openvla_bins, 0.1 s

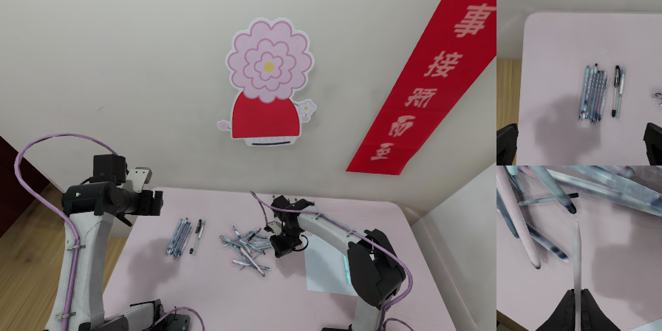R 111 327 806, -24 80 55, 84 -12 54, 3. L -311 113 661, -2 20 98, 100 5 0, 90. Camera 896, 3 -65 -76

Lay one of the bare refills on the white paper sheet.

140 129 128 128 136 131 0 128 128 128 128 128 128 255
